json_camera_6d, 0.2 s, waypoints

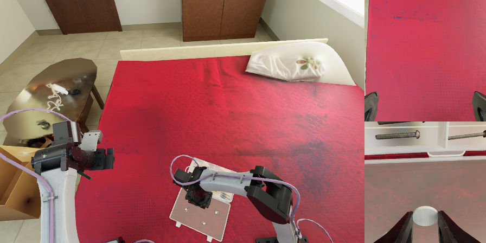R 76 365 831, 9 67 73, 92 24 -32, 23. L -297 139 667, 1 22 98, 100 -7 0, 90. Camera 907, -3 -64 -76
{"right": {"position": [0.076, 0.365, 0.831], "rotation": [0.392, -0.700, 0.598, 0.916, 0.237, -0.324], "gripper": 0.023}, "left": {"position": [-0.297, 0.139, 0.667], "rotation": [-0.068, -0.973, 0.218, 0.998, -0.070, 0.001], "gripper": 0.090}}

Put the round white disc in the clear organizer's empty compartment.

{"right": {"position": [0.071, 0.348, 0.816], "rotation": [0.389, -0.705, 0.593, 0.920, 0.266, -0.288], "gripper": 0.017}, "left": {"position": [-0.297, 0.139, 0.667], "rotation": [-0.068, -0.973, 0.218, 0.998, -0.070, 0.001], "gripper": 0.090}}
